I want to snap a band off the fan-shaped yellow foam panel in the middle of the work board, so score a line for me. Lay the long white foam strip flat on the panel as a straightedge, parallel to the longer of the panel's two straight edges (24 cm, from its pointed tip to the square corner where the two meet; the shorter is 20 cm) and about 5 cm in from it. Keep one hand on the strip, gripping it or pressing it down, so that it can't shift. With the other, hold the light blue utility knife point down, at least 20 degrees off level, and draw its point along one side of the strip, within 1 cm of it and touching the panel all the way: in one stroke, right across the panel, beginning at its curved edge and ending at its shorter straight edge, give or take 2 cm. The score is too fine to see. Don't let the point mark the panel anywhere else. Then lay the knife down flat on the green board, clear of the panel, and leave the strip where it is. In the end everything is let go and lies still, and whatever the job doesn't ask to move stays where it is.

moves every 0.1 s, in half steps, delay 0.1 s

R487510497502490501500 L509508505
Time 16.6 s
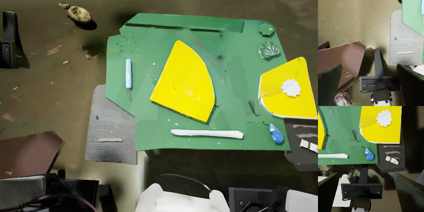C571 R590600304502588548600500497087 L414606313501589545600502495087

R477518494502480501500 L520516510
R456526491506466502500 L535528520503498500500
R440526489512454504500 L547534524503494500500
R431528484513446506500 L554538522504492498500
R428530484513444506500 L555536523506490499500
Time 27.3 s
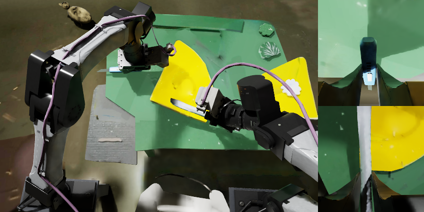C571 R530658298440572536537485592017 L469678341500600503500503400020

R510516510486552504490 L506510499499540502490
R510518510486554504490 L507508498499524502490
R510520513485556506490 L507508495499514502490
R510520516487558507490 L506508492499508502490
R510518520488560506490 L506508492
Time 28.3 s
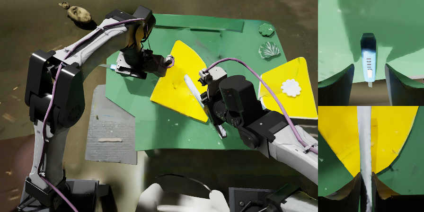C571 R531661307466575557586500551017 L468679341499600503478502402048

R500492538498560506490 L507472501508502496500
R500492538498558506490 L507442508513498493500
R496490540501558506490 L506410518521496489500
R496490538501552506490 L488394516520484490513
R497492533502546504490 L468396508513474493513
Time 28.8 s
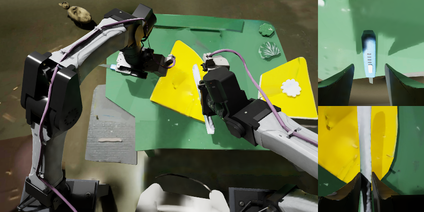C571 R531662313484577562598504520017 L470674342502600507477507403051

R498492532502540504490 L453406504508466493507
R495492529503536502490 L436418513509462492509
R494490531503534502490 L425422517510460490509
R492492529504532501490 L419426513509460492505
R494492523504524501490 L443442508507470491500
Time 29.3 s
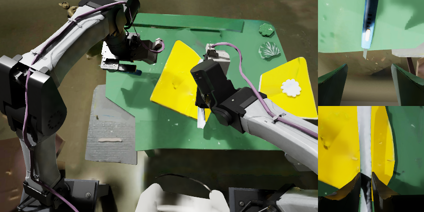C571 R530662318497579562600506497017 L459662341501600508495508400070

R493492525504522501490 L444452507507470491509
R491492528504522501490 L435458502505468491509
R485492532503524500490 L418460497503462490505
R490494523504518498490 L438468495503470492500
R484494530506522499490 L471476492500438487500
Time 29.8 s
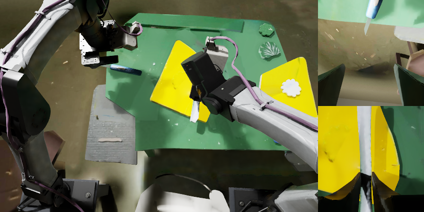C571 R528662322504580560599507484017 L444656344501599511515511402078

R479494540504528498490 L495484491497404485500
R466494550503532500490 L502484497498368480500
R462494552503534500490 L505492507497348478500
R456496552506528499490 L502504504493338477500
R455498551506524499490 L503506502491336475500
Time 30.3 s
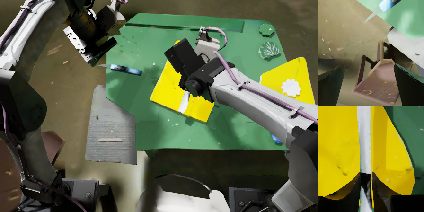C571 R522662329514582556595505469017 L441653343501599512570508429078

R471498533507516498490 L508502503495380481500
R475502529507510498490 L503498505500420477500
R476504524505506494490 L499498507507452475500
R476506524505504494490 L495498503507468475500
R479512517503502492490 L491486495510478475500
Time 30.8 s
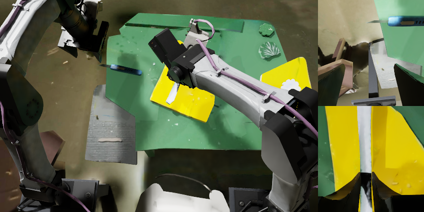C571 R515663335517582554593505463017 L440656344505599511598497481078

R486512514502502494490 L494474498513482474500
R487512513502502494490 L494472498513486477500
R490512513503502492490 L496476499512488479500
R493514509502502491490 L494480498511488476500
R495514506502502491490 L492480497513486474500
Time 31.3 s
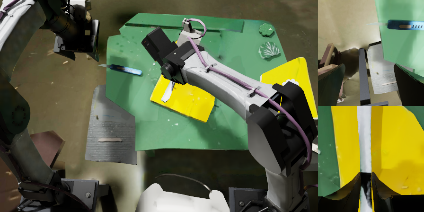C571 R512666337519583553593503462017 L438656344515597518599487489078

R496514505502502491490 L491478498511486476500
R499508504502502494490 L497476498508490481500
R501504506504502495490 L501478498506494487500
R501500506505502497490 L503482500505496491500
R501500506505500494490 L502482501506496492500
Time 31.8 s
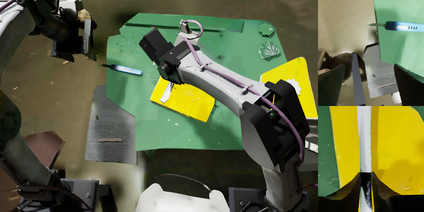C571 R511668337520584551592501462017 L437656343523595522597478493078

R502500504505500494490 L500480503505494494500
R502500504505500494490 L499480502505494494500
L498482503504496495500
L499488502
L500496503
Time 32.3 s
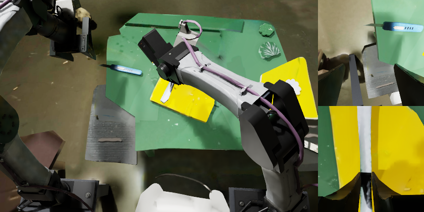C571 R511668337522583552592500462017 L437654343525594524597476494078

hold
hold
hold
hold
R497504500
R498510499497498500490
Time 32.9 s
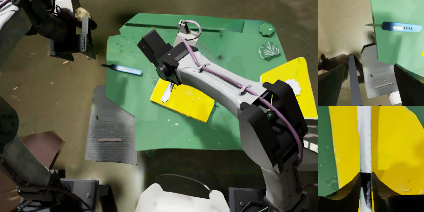C571 R512668337523582553592499461017 L437653343525594524597475495078

R500512497
R502514497
R501510498
R504508495
R505508494496498499527
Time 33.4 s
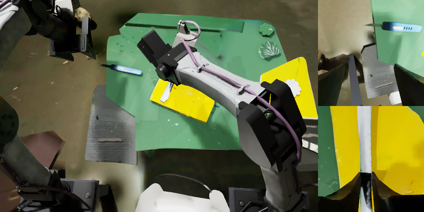C571 R511668338522582553592500462017 L437653344525594524597475495078

R505508494496498499527
R504508495496498499522
R504508495
R502508494
R502508494
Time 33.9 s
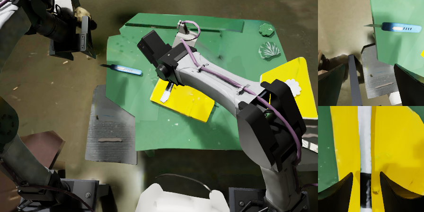C571 R511669338522582553593499462043 L437653344525593525597475495078

R504506495
R504506495 L497502498500500497500
R505506497 L497502495502500494500
R501486498502500501500 L496500492503502490500
R499466502506500505500 L497500488502504484500
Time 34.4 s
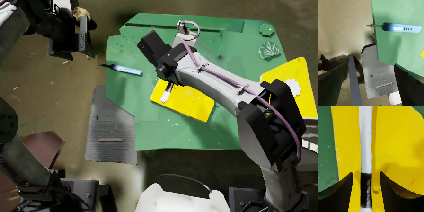C571 R511669338522582553593499463043 L436653344526593526597474495078

R488438506514490508500 L498500480503506480500
R476410511522482515500 L499498479505508478500
R478410508520482513500 L503496480505508484500
R469424506518472509500 L506496479506510482500
R460454502516462505500 L505496478507510478500
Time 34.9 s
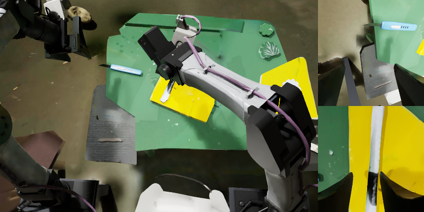C571 R508662340514579560595507469043 L434653343535590527593465495078

R454474497512452501500 L501496476507510475500
R452478493511448499500 L501494476507510475500
R450470496513446500500 L504494475508510473500
R448468495516444500500 L506492477508510473500
R447466494516442500500 L507492478507510475500
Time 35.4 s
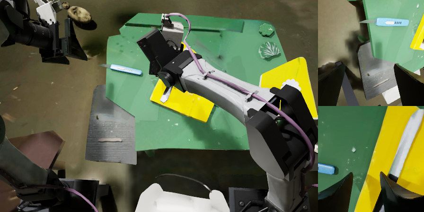C571 R498662343494573568599511497043 L432652341548583529588452492078

R447466494516442500500 L509494479507510478500
R445464492514442501500 L510494480508510481500
R444468494514442501500 L509496482507508485500
R444474494514442501500 L510496485506506489500
R444482494513442500500 L510498487503506492500
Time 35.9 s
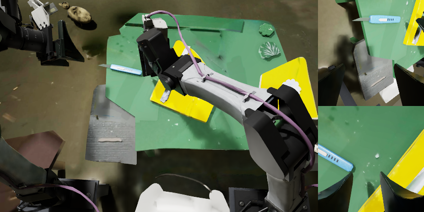C571 R488660345470567568594510531043 L432651339557577529582444489078

R447492494513444500500 L510498487504506495500
R443498498513444500500 L507498488504504495500
R442498500513442500500 L507500488504504495500
R438490505514442501500 L505500491
R434476509518442506500 L504500495
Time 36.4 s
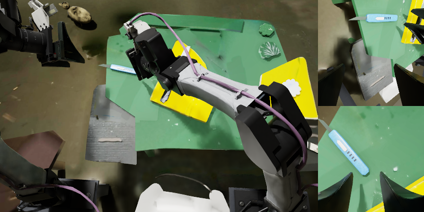C571 R477662343449564558579506562043 L433651338559575529580442487078

R435470515519444508500
R436472513519444508500
R437474512518442506500
R441478507518442506500
R441478507518442506500
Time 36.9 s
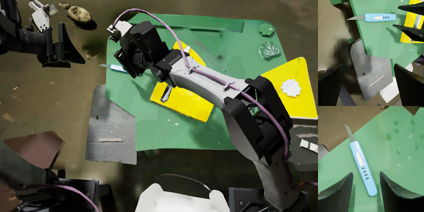C571 R466662345431559543554501584043 L433651337560574529580441485078

R451494504513450506500
R459506501509456505500
R473506499505470504500
R483506499503478502500
R486500502502486504500
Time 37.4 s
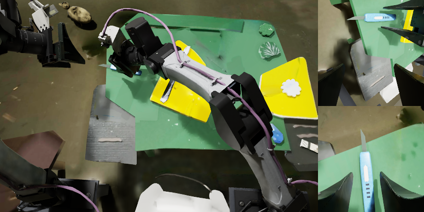C571 R458667345423558526530498595043 L433651337560574529580441485078

R486498504502488504500
R489500504502490504500
R492500504502492504500
R493496505499494504500
R493496505499496504500
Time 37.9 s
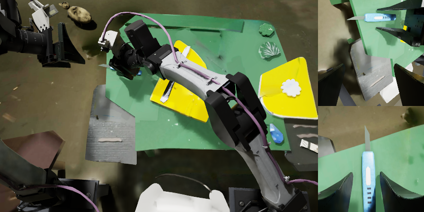C571 R457672344422559521525498597043 L433651337560574529580441485078

R493496505
R493494505
R493494505
R495494503
R496494505
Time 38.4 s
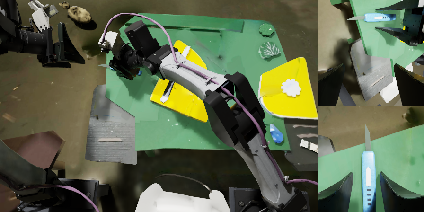C571 R457673344422559521525498597043 L433651337560574529580441485078

R495494503
R495494503
R495494503
R496494505
R498494503
R498494503
R499494502
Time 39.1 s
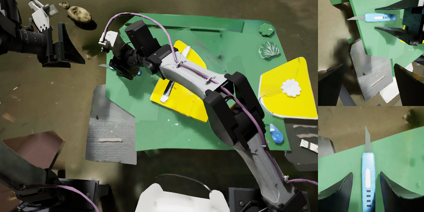C571 R457672344421558520524499597043 L433651337560574529580441485078

R499494502
R499494502
R499496502
R499496502
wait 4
R500498500500498500460 L500500500499500502460
R500498500500498500460 L500500500499500502460
R500500500498500499477 L500500500499500502460
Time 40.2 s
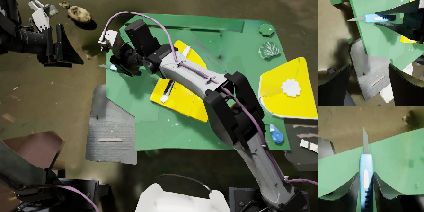C571 R456672345421557520523498597022 L433651337560574529580441485050

R501504498498500499480 L500500500500500500461
R501502498498500499480 L500498500500500500470
R501500498500500500480 L500498500500500500494
hold
hold
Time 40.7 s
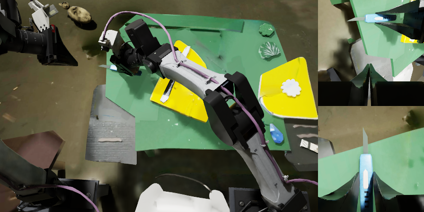C571 R456672345421558520523499597021 L433651337560574529580441486000

hold
R501490498
R501480498
R503458500496504502490
R506438499491510505490
R515418504483518512490
R523398506476526517490
R537390508474532523490
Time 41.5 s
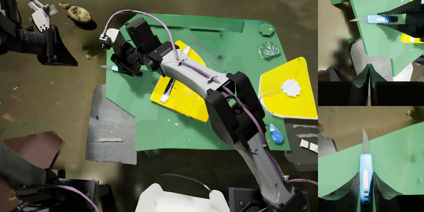C571 R458671344422560519528506596021 L433651337560574529580441486000

R548392504471536523490
R555410498467536522490
R561430494464536523490
R568440495464536523490
R576442494461536523490
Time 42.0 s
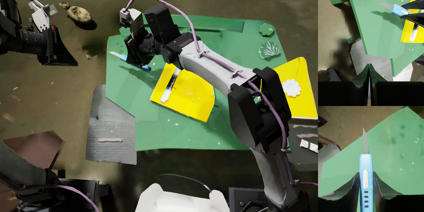C571 R470659348420554527547527584021 L433651337560574529580441486000

R581438495463536524490 L510500503
R581434495466534524490 L523500506501502498500
R553442491475524519490 L520502503
R551444490475524519490 L539504505501502496500
R559448490474526520490 L555506508502504494500
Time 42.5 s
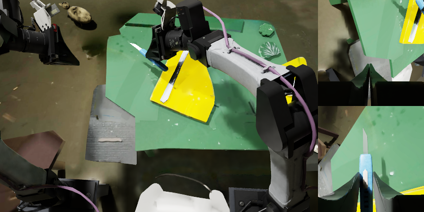C571 R487655351422553533560549563021 L435650338560574530580441485000

R573448488470528522490 L573510504500504490500
R583444494470532522490 L581516497496504489500
R561448494479524517490 L560516491493502489500
R556450490481522518490 L557514492493502489500
R562454485478522518490 L559514496496502489500
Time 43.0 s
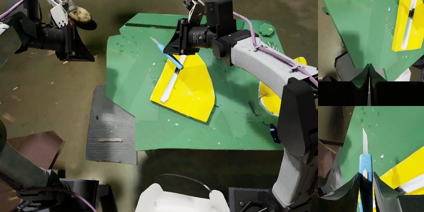C571 R502652352424552539564564543021 L446650341563572531578440481000

R553458481479518517490 L558512495497504490500
R565454488479524517490 L566516491496504489500
R571454487475526519490 L571516494496504489500
R554460484478520515490 L559514490493504489500
R551464484476522517490 L561518490493504489500
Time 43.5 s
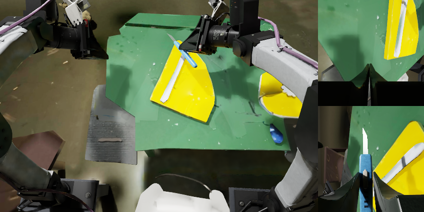C571 R517648353425551543563575521021 L458650343566568532575438478000

R549466480474524517490 L568522495493504489500
R546468477468528521490 L582526493491506488500
R544466483468532521490 L586532494490506490500
R535468484467534522490 L583542494487506490500
R528470484465534521490 L582550496485504490500
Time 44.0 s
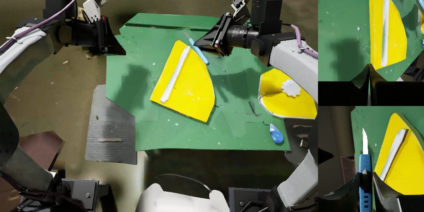C571 R528647352428552547557582496021 L472648345571562533570435471000

R520474485465536521490 L581552497486504492500
R516478490464538520490 L580548502489504491500
R512482491464540520490 L580544505491504493500
R509484492464540520490 L579544506491504493500
R508486493465542518490 L581538510492502494500
